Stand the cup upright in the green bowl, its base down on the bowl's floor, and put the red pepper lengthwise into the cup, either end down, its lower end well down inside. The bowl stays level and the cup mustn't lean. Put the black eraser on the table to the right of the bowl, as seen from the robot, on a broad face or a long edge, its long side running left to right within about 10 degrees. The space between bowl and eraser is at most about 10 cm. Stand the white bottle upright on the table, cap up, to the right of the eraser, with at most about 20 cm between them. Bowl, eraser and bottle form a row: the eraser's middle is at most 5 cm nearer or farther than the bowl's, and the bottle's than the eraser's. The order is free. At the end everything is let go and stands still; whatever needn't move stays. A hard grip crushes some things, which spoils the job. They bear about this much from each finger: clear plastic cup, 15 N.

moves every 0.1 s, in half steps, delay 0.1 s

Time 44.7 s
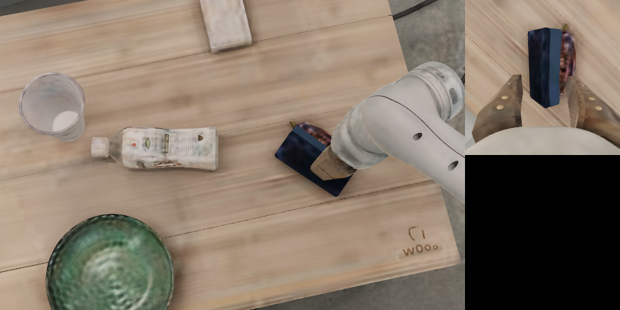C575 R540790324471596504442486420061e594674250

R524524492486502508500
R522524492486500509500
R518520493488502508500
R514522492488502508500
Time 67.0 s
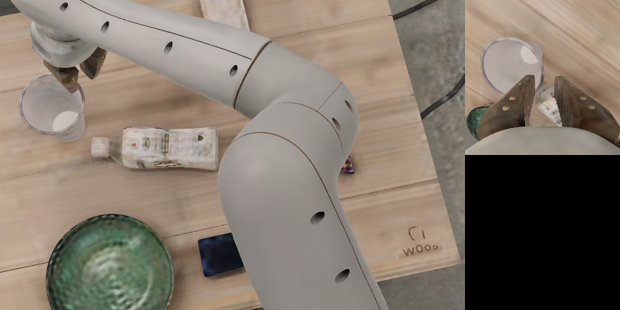C575 R441775352487599491428484432029e515683298

R491500504500502500500
R493500505
R497500504
hold
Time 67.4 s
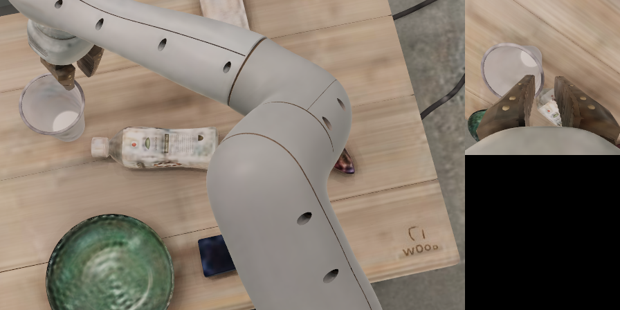C575 R440775353487599491427484433029e513683298

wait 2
R498512498
R497524495
R497522495
R499522496
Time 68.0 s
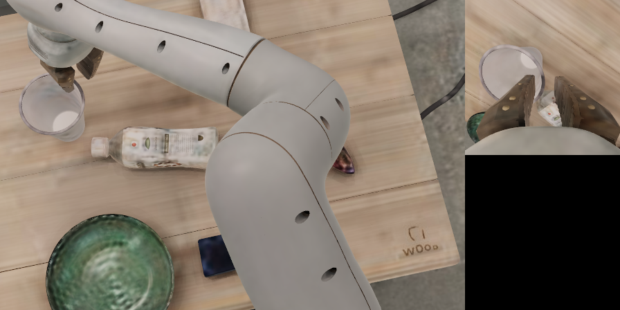C575 R439777353487599491427484433029e513684298

R497526495
R497532493
R497524495
R497522495
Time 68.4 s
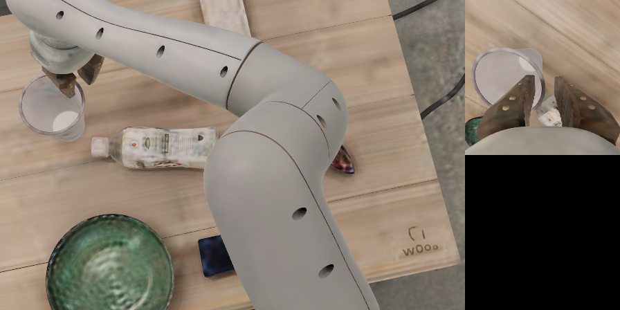C575 R439782352487599491427484433029e512686299

R497522495
R497518495
R498512498
R498506498500500500477
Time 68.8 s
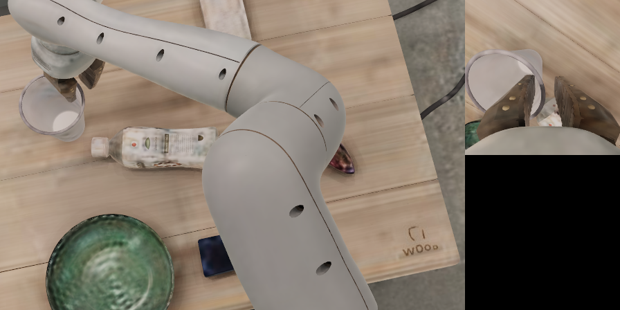C575 R438786352487599491427484433029e512688299

R498504498500500500477
R498502498500500500490
hold
hold
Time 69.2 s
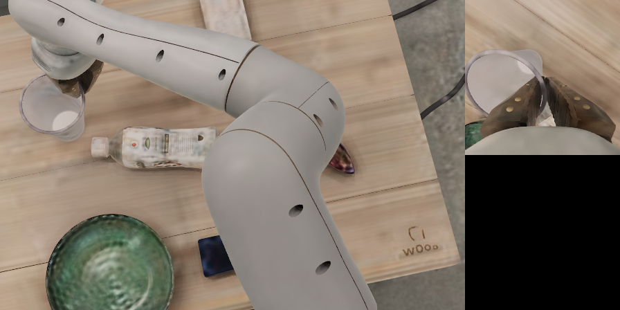C575 R438786352487599491427484434005e512688299

hold
R500488500
R500476500
R500468500
R498466502
R500466502
R500466502
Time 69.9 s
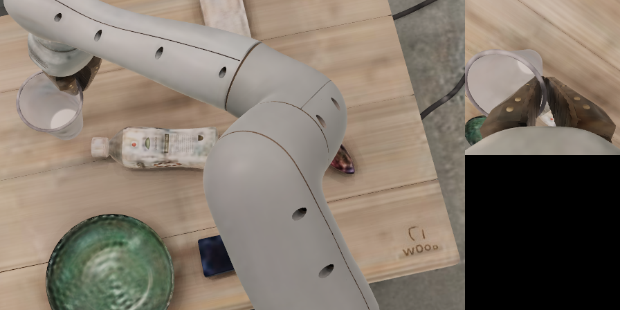C575 R438781351487599490427484433005e512686299

R497466504
R499472504
R500484502
R500494502e492490498
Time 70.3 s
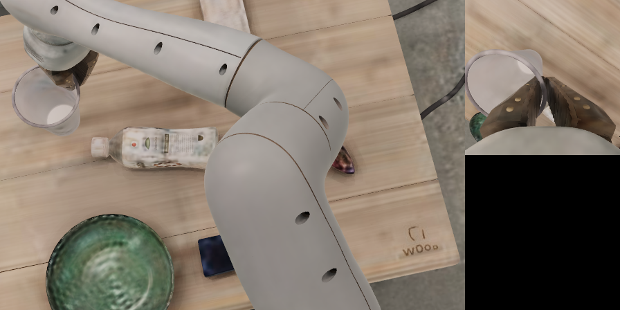C575 R438776351487599491427484433005e512683298

Re492492498
R502496502
hold
hold
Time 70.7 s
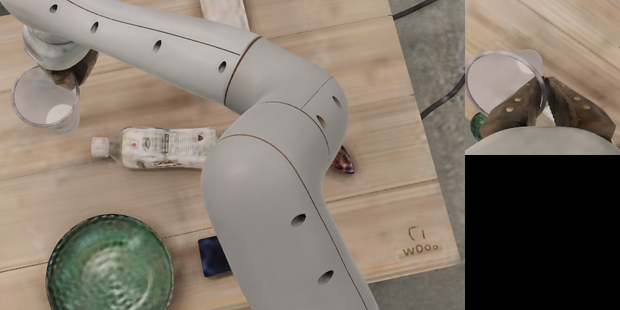C575 R438776351487599491427484434005e512682297

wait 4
R501488496
R502478492
R504472491
R504472489
R504480491
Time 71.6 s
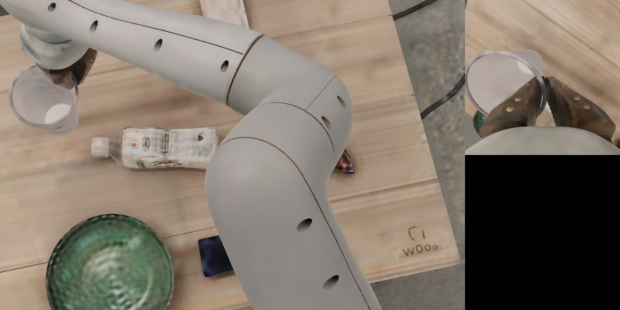C575 R438771350487599491427484433005e513679296

R505484485
R508488479
R509486477
R509486475
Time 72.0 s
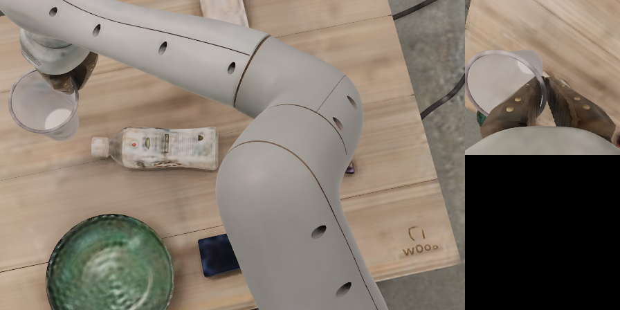C575 R439768346487599490427484433005e516676295

R509484475
R510484478e513474486
R510486478e511474486
R509488483
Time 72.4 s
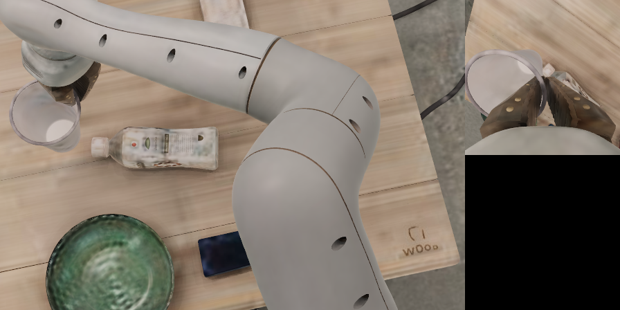C575 R441766341487599490427484433005e519671292

R508492481
R509496475
R511496474
R511494474
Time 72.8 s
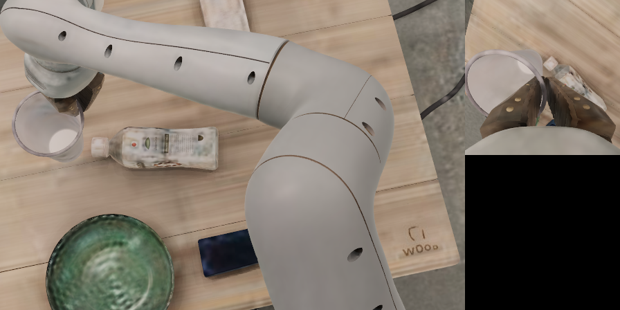C575 R443764336487599490427484433005e522668290

R509494473
R509496475
R511496476
R510496478
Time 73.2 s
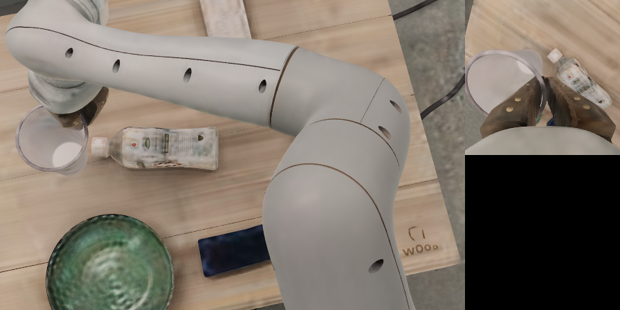C575 R444764331487599490427484433005e525665288

R509496477
R509498475
R511500474
R511500474
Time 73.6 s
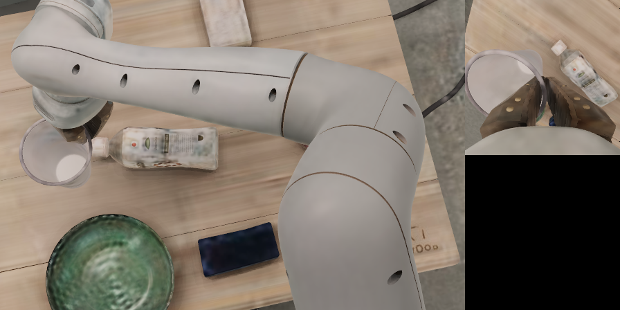C575 R446763326487599490427484433005e528662286

R509500473
R509500473
R511500474
R510500478
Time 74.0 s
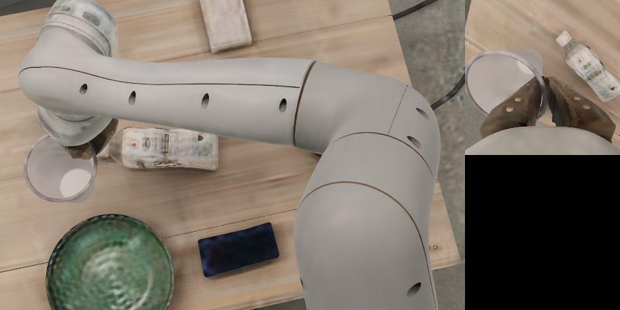C575 R448764320487599490427484433005e531660283

R509500477
R509502475
R509502473
R511504474
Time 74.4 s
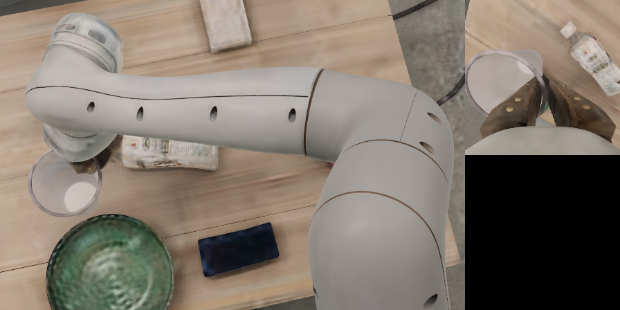C575 R450764315487599490427484433005e534658281

R509504473
R509502473
R509502473
R510502478
